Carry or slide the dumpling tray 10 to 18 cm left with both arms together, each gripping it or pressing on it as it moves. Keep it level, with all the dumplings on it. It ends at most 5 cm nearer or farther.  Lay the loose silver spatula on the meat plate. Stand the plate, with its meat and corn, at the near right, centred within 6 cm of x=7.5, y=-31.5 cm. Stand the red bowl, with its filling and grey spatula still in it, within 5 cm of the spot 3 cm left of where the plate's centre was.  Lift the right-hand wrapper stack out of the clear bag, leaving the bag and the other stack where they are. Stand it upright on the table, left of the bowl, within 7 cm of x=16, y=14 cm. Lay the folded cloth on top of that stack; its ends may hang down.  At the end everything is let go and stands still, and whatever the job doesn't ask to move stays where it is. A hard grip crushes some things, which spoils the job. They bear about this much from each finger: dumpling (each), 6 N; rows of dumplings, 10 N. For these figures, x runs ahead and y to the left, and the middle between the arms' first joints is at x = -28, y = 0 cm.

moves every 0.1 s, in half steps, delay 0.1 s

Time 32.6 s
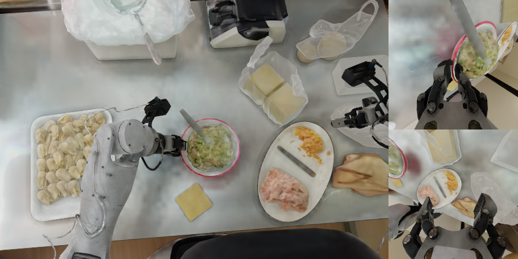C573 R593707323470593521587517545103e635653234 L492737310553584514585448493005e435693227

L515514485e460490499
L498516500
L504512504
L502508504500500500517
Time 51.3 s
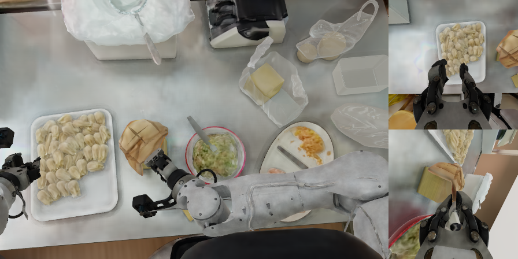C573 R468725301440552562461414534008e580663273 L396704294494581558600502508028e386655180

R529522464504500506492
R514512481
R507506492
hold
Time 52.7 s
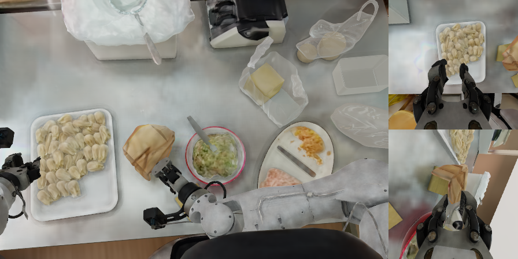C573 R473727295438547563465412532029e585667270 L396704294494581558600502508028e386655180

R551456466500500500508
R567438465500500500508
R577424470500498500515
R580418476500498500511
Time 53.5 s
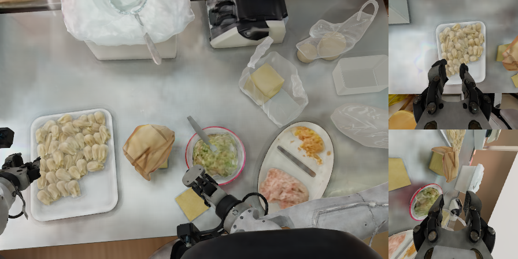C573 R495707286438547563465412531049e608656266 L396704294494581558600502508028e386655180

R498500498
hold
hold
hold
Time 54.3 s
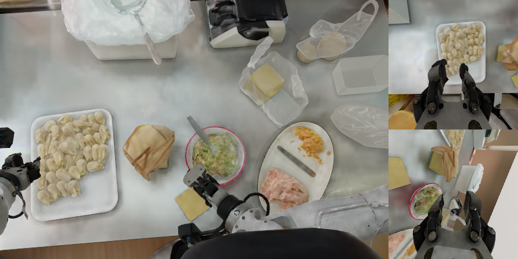C573 R494707286438547563465412531049e608656265 L396704294494581558600502508028e386655180

hold
hold
hold
hold
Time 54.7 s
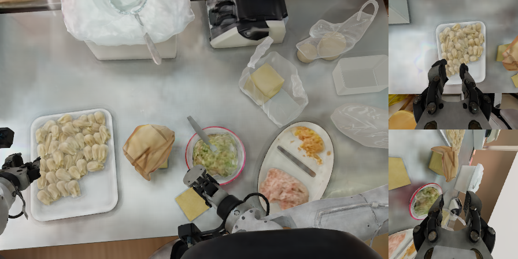C573 R494707286438547563465412531049e608656265 L396704294494581558600502508028e386655180

done
